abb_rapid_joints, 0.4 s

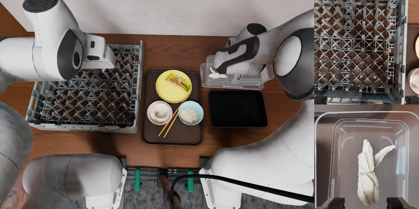R joints -15 20 6 -140 -6 160 -48, 482 -321 91, 1 0 -100, 100 -1 1, 42. L joints 1 -38 1 -157 1 120 46, 337 261 338, 1 0 -100, 1 -100 0, 78. Camera 15 27 911, 32 0 -95, 0 -100 0
T_ROB_R: MoveAbsJ [-15.5,20.3,6.1,-139.5,-6.3,159.8,-48.3], vmax, fine, tool0;
T_ROB_R: g_MoveTo 42.0;
T_ROB_L: MoveAbsJ [0.6,-38.0,0.9,-157.3,0.6,120.2,45.7], vmax, fine, tool0;
T_ROB_L: g_MoveTo 78.0;

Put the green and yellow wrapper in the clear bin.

T_ROB_R: MoveAbsJ [-14.2,9.2,9.1,-141.8,-2.6,150.8,-43.3], vmax, fine, tool0;
T_ROB_R: g_MoveTo 41.6;
